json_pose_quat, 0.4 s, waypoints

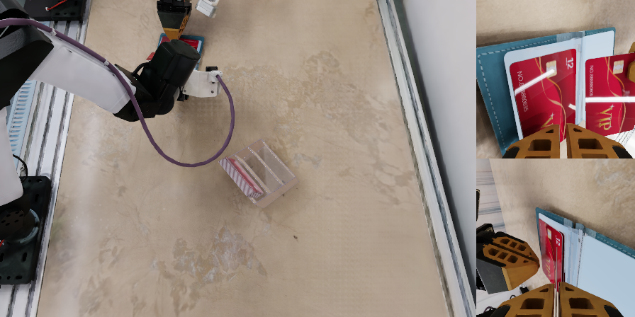R 277 41 48, 11 85 -52, -11 -51 -85, 0. L 260 128 38, -10 -66 -75, -16 -73 66, 0. Camera 382 -537 753, 2 44 -90, 100 -3 1
{"right": {"position": [0.277, 0.041, 0.048], "rotation": [0.488, -0.870, 0.074, -0.019], "gripper": 0.000}, "left": {"position": [0.260, 0.128, 0.038], "rotation": [0.355, 0.930, -0.090, -0.017], "gripper": 0.000}}

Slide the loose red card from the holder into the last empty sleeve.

{"right": {"position": [0.285, 0.044, 0.050], "rotation": [0.491, -0.866, 0.082, -0.031]}, "left": {"position": [0.249, 0.129, 0.017], "rotation": [0.354, 0.930, -0.088, -0.036]}}
